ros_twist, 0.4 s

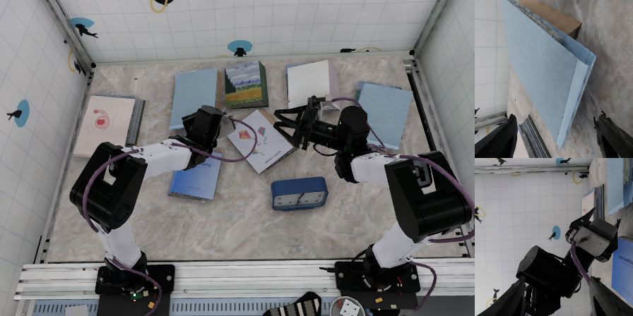R 349 -74 203, 41 91 -2, -2 -1 -100, 48. L 427 150 85, 80 15 -58, -53 -27 -80, 59. Camera -172 -7 943, 49 5 -87, 0 -100 -5

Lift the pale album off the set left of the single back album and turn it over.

right_twist: {linear: {x: 0.000, y: 0.000, z: 0.000}, angular: {x: 0.00, y: 0.00, z: 0.00}}
right_gripper: {position: 0.048}
left_twist: {linear: {x: 0.039, y: -0.011, z: -0.033}, angular: {x: -0.07, y: 0.01, z: -0.11}}
left_gripper: {position: 0.060}
